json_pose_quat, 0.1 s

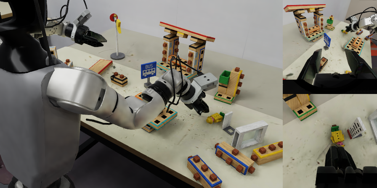R 400 -250 43, 52 -44 -73, -61 -79 4, 0. L 368 156 184, 44 -85 -30, -86 -49 13, 49. Camera -253 -467 541, 67 49 -55, 59 -81 0
{"right": {"position": [0.400, -0.250, 0.043], "rotation": [0.137, 0.881, -0.295, 0.343], "gripper": 0.000}, "left": {"position": [0.368, 0.156, 0.184], "rotation": [0.339, 0.716, -0.373, 0.482], "gripper": 0.049}}

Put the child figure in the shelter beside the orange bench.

{"right": {"position": [0.394, -0.249, 0.061], "rotation": [0.137, 0.877, -0.289, 0.359]}, "left": {"position": [0.369, 0.157, 0.184], "rotation": [0.339, 0.716, -0.374, 0.482], "gripper": 0.050}}
